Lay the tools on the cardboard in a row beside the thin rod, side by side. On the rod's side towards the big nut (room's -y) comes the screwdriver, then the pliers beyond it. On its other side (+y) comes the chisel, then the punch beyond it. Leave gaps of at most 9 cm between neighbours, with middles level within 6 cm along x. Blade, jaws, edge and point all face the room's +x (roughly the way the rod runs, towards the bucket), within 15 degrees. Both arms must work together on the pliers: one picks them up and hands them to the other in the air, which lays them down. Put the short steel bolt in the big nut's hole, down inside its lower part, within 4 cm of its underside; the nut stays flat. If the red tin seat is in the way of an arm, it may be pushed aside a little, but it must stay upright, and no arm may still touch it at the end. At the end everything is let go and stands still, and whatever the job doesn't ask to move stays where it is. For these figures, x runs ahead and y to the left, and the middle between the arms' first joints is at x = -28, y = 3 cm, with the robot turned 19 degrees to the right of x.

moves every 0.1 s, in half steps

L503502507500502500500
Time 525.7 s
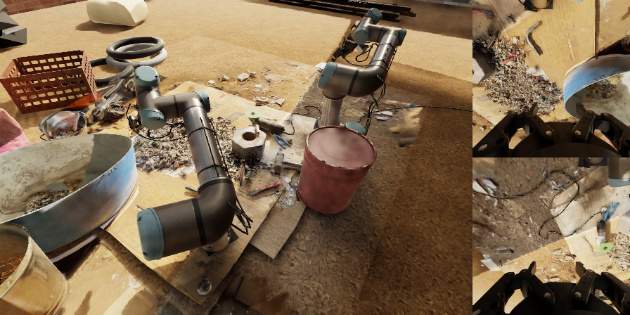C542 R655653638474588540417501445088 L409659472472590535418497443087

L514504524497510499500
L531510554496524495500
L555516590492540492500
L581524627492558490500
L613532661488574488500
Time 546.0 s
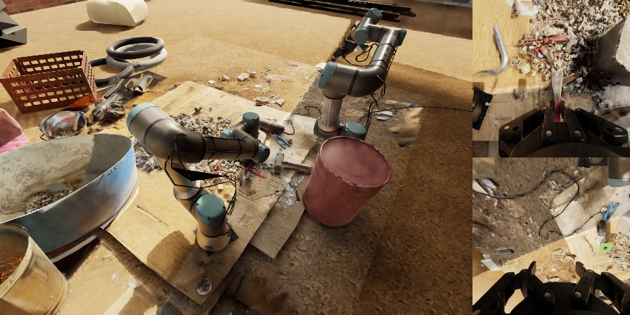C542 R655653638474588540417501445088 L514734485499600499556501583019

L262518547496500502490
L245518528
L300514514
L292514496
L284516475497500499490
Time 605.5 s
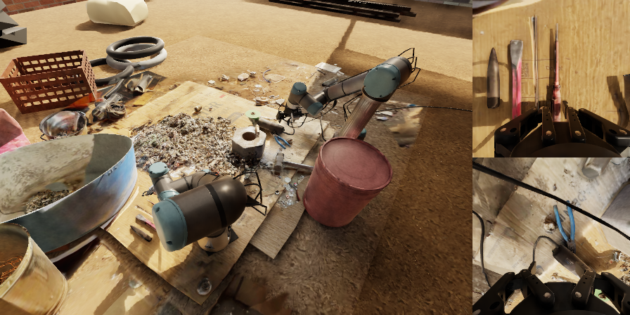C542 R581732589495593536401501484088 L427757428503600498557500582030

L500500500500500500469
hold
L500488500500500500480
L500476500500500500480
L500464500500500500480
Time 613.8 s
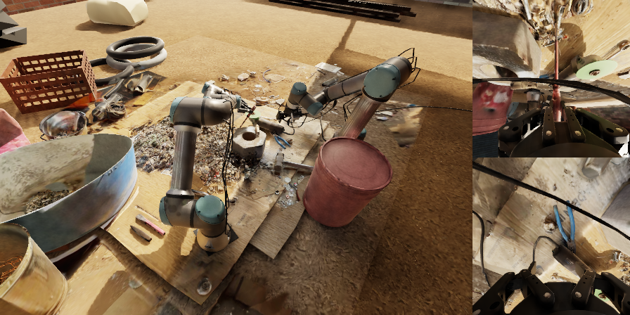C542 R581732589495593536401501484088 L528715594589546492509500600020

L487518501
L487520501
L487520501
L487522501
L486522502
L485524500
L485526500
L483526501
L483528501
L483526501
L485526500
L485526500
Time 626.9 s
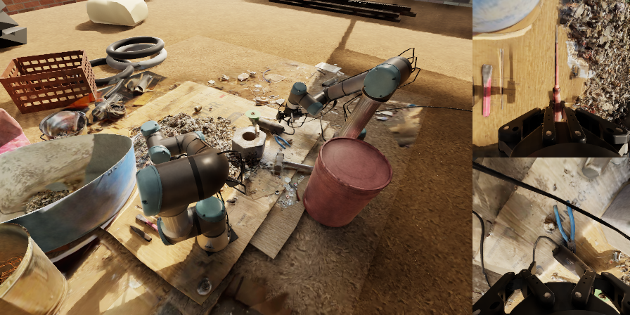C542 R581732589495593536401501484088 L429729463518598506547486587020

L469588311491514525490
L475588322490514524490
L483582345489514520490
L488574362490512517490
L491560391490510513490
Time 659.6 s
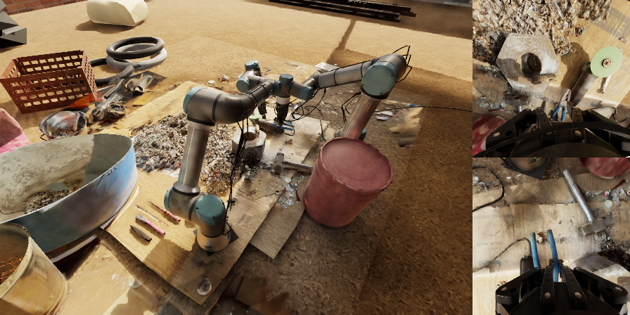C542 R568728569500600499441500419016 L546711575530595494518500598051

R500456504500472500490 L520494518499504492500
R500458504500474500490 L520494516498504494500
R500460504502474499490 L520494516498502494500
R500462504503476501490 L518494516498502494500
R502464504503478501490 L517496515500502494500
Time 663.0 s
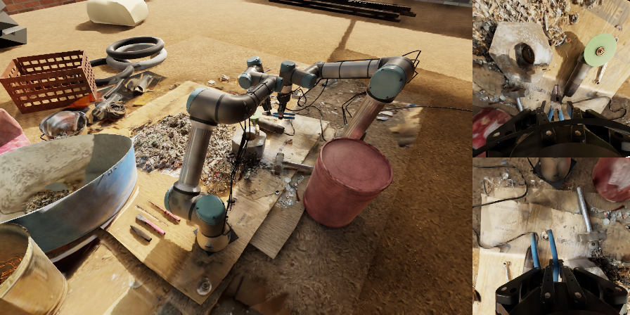C542 R568711570500600500461500408016 L553707578535593493520500598051

L510520498
L510518498
L510518498
L508516499
L508516499
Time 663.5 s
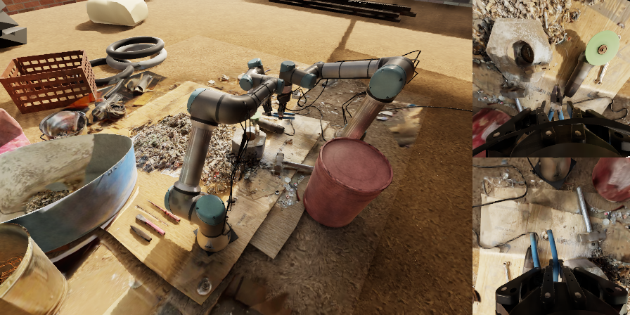C542 R568712570500600500461500408016 L554709578535593493520500598051

L506514500
L506514498
L506512498
L506512498
L506512498
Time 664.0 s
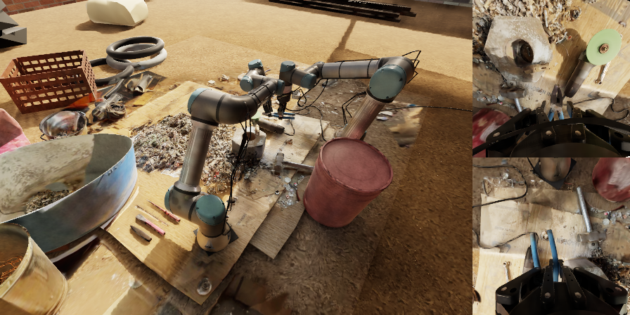C542 R568712570500600500461500408016 L555711578535593493520500598051

L504512500
L504512498
L502514499
L502514499
L502514499
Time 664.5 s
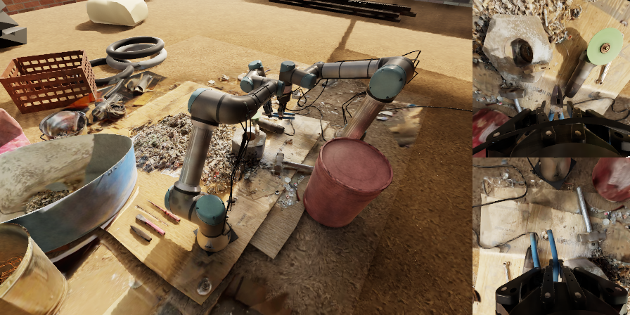C542 R568712570500600500461500408015 L555712578535593493520500598051

L502512499
L502508499
L502508499
L502506499498500501460
L502504499498500501460
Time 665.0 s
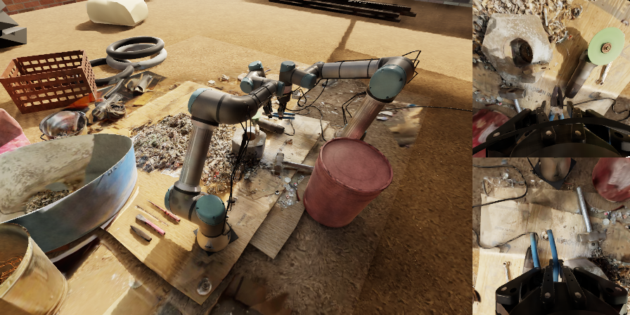C542 R568712570500600500461500408015 L555713578535593493520500598051

L502502499500500500460
hold
L501498502500500500464
L501498502500500500470
L501498502500500500470
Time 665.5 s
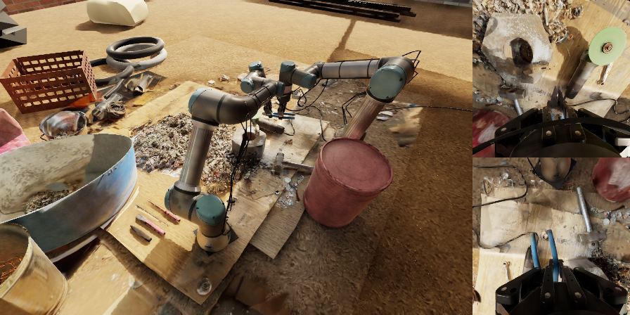C542 R568712570500600500461500408016 L555713578535593492520500598029

L501498502500500500470
R500500500500500500514
R500500500500500500509
R499500498500500500509
R499500498500500500509
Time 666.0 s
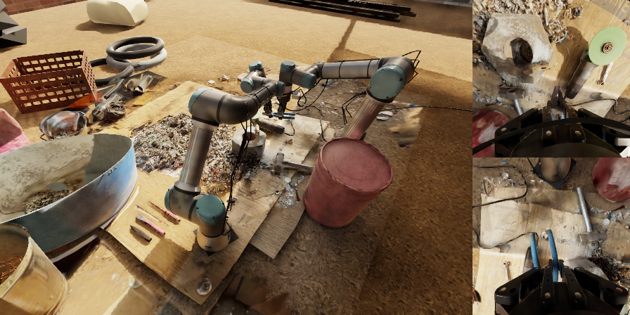C542 R568712570500600500461500408022 L555713578535593492520501598029

R504488498500500500507
R509478496
R513466495
R516458496
R516454496
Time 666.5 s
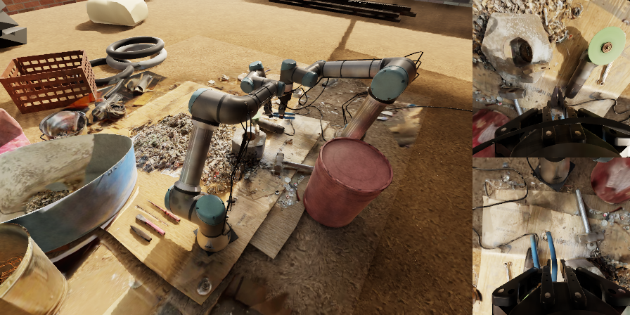C542 R570708570500600500461500408024 L556713578535593492520500598029

R517452495
R517452495
R514462496
R510474498
R506484500
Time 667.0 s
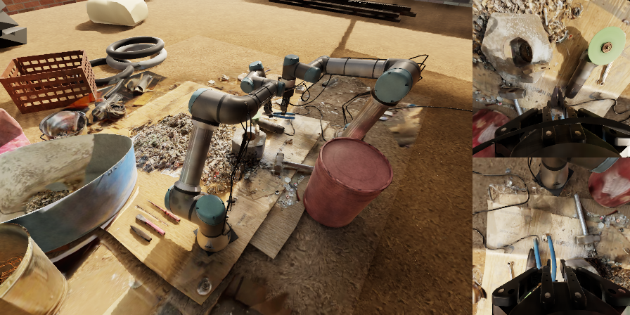C542 R572703569500600500461500408024 L556713578535593492520500598029

R502490499
R502494499
hold
hold
hold
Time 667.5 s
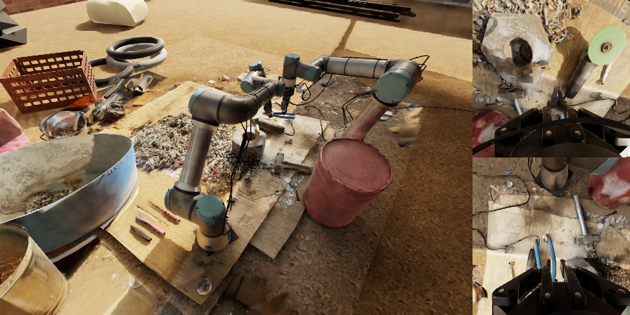C542 R572701569500600500461500408024 L555713578535593492520500598029

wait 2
L488500498
L458504498501504502490
L409508495503506503490
L350512489504508505490
L288520476505512507490
L232528456506514508490
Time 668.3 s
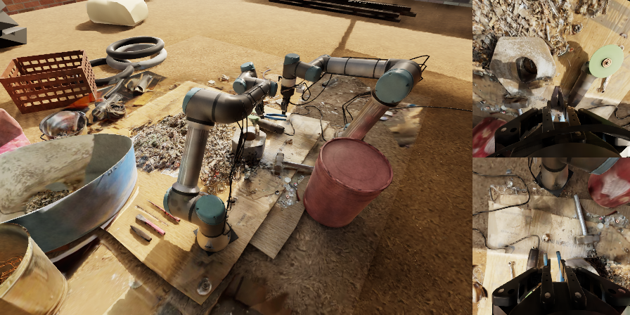C542 R572701569500600500461500408024 L539715577533594492524500597029

L279524458505512507490
L247530434504514509490
L219536403504518509490
L272530415503514507490
L237536380501518508490
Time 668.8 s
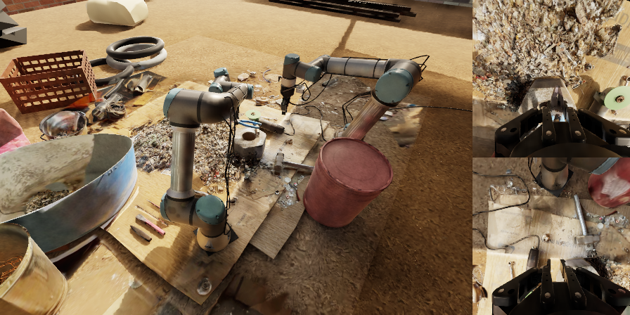C542 R572702569500600500461500408024 L501719566528596492531499595029

L306528403500514504490
L272536363500518504490
L328528390499514503490
L291540342499518503490
L342530375499514503490
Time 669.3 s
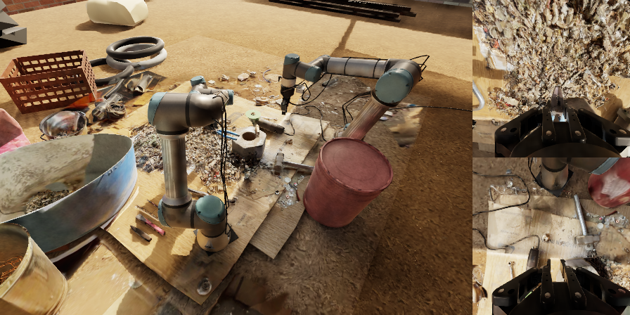C542 R572702569500600500461500408024 L470724548526596489539500592029

L311542323499518503490
L357532360499514503490
L335544307498518501490
L326554260496520500490
L361546298495516498490
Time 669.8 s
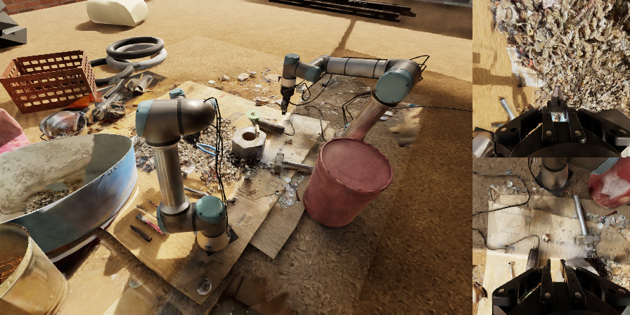C542 R572702569500600500461500408024 L445730522524596486547501588029

L362554263494520496490
L406540322497514497490
L408546291496518495490
L418552268497518493490
L440542310498516494490
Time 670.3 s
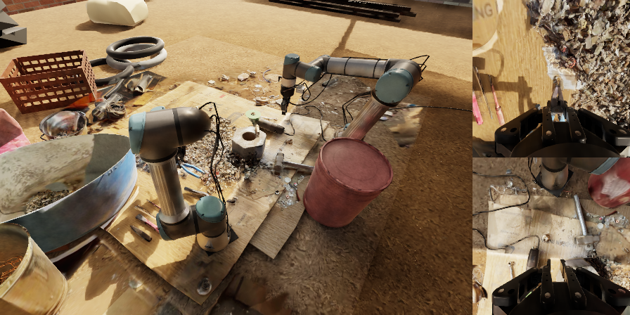C542 R572702569500600500461500408024 L428738491525595482555502584029

L449546296497516493490
L464546300497516493490
L475546305496514491490
L485542324497514493490
L493532364498510494490
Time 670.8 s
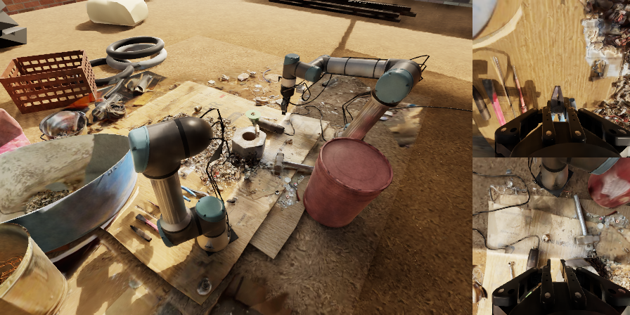C542 R572702569500600500461500408024 L423744462527594478561501579029

L497522410498506496490
L498512449
L499506472
L499502487
L500502494
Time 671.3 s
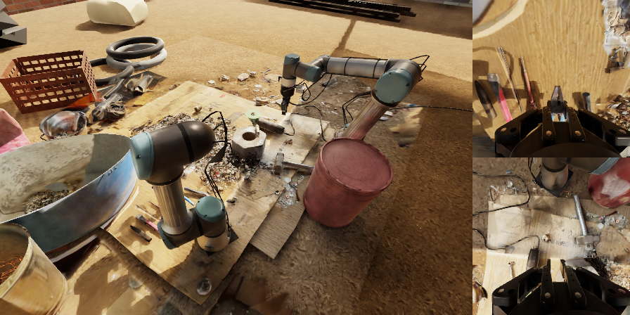C542 R572702569500600500461500408024 L422746453528593477563500578029

hold
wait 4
R506500510 L493508505
R510500520 L486518508
R516500528 L480528510
R520500533 L475534513500498500490
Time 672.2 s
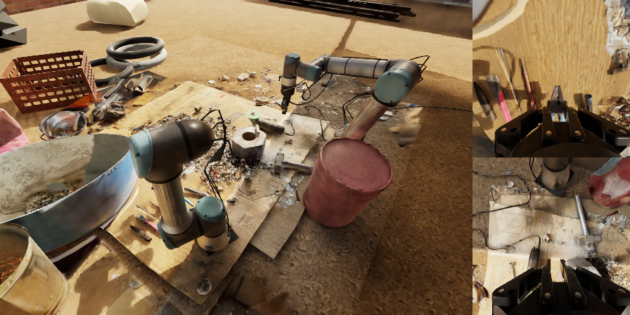C542 R573701571500600500461500408024 L421748453528593477563500578029

R524502536 L473536513
R526502537 L473538513500496500490
R525502533 L475536513
R525502535 L480532510
R525502535 L486528508
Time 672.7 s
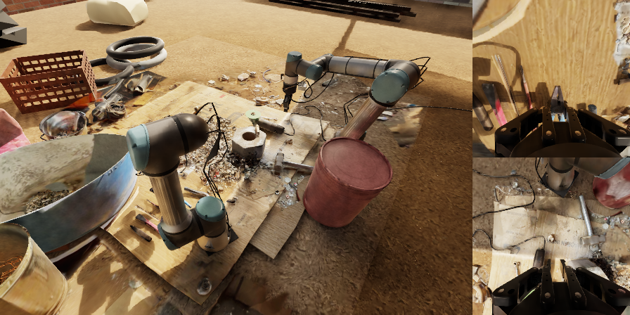C542 R576701576500600500461500408024 L418753455528593478561500579029

R524502531 L492522506
R525502533 L495516504
R525502535 L498512501
R523504529 L500510500
R524504531 L500508500499498498514
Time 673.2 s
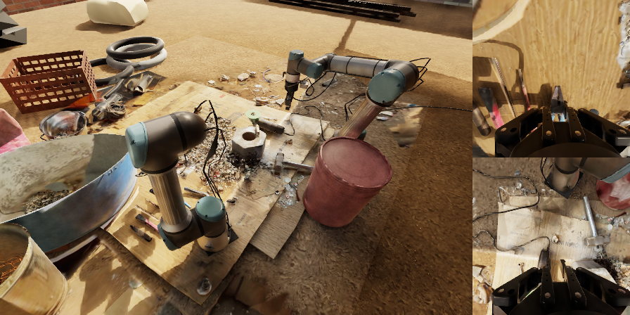C542 R580701581500600500461500408024 L417756455528593478561500579029

R525504533 L500504500499498498510
R521502530 L500502500499500498510
R523502534 L500502500500500500510
R524502536 L500500500500500500505
R522502532
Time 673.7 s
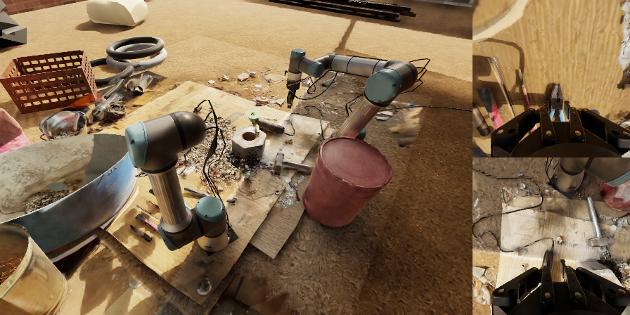C542 R583701586500600500461500408024 L417756455528593478561500579039

R522502532 L502488499
R523502534 L504476498
R524502536 L504466498
R524500538 L504456498
R519500531 L504462498
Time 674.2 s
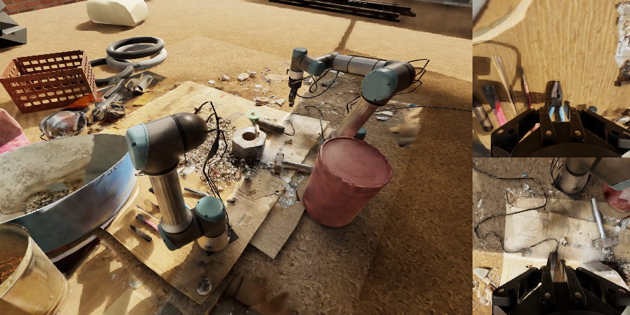C542 R586702591500600500461500408024 L417753455529593478561500579039

R519500531 L504460498500500500510
R517500530 L502462499500500500510
R517500530 L502460499500500500510
R517500530 L502462499500500500510
R516502528 L503462501
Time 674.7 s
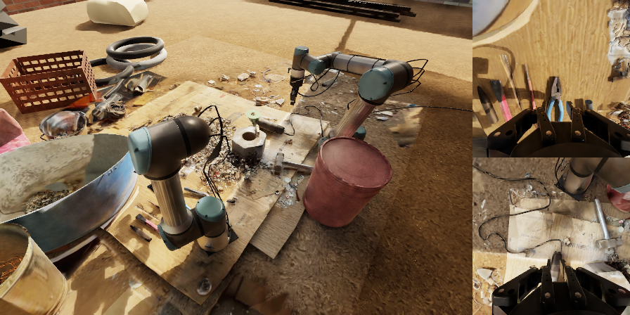C542 R589701595500600500461500408024 L417747455529593478561500579049

R515502526 L503466501
R514502522 L503470501
R509492516 L503466501
R506482510 L502462499
R505472507 L502456499
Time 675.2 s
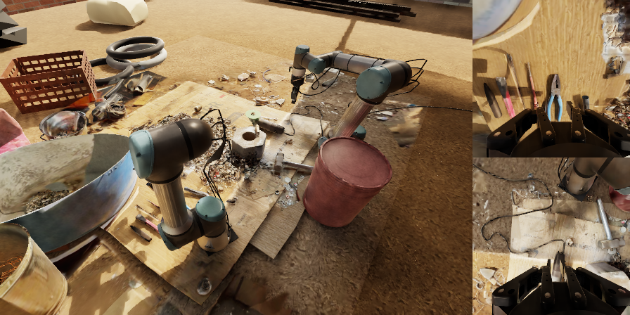C542 R591701598500600500461500408024 L418742455529593477561500579049

R503466503 L502452499
R503466501 L502454499
R500474500 L502466499
R500482500 L502476499
R500490500 L501486502
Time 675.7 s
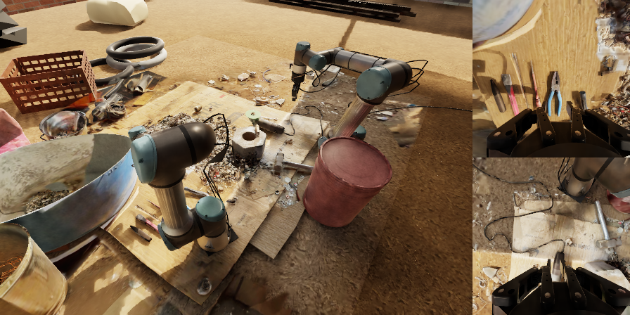C542 R591697598500600500461500408024 L418737454529593477561500579049

R500494500 L501492502
L501496502
hold
hold
hold
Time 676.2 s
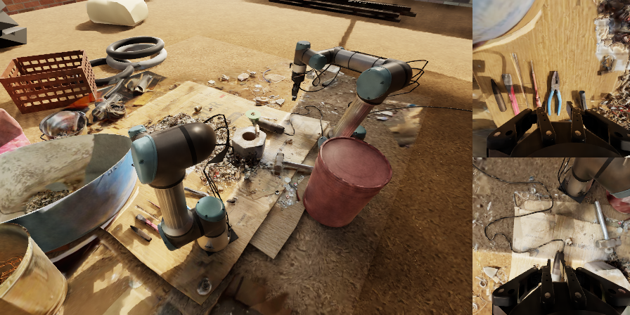C542 R591696598500600500461500408024 L418736454529593478561500579049

hold
hold
hold
hold
hold
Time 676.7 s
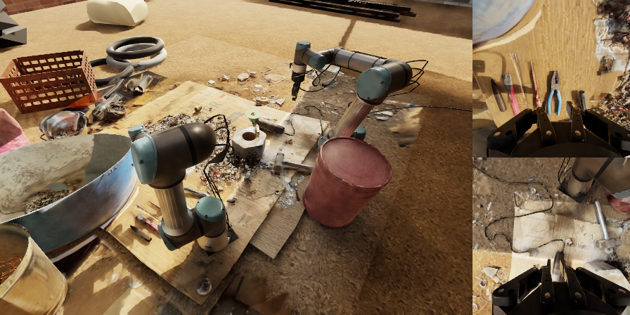C542 R591696598500600500461500408024 L418736455529593478561500579049

hold
hold
hold
hold
hold
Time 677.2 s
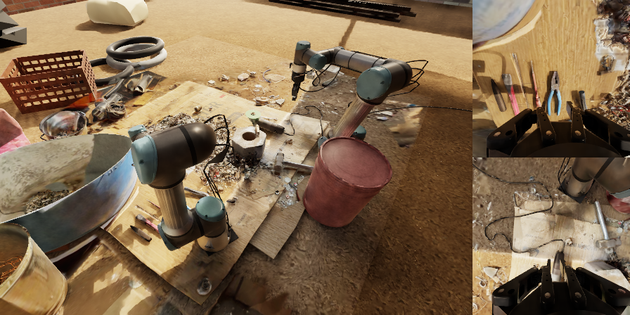C542 R591696598500600500461500408024 L418736455529593478561500579049

done
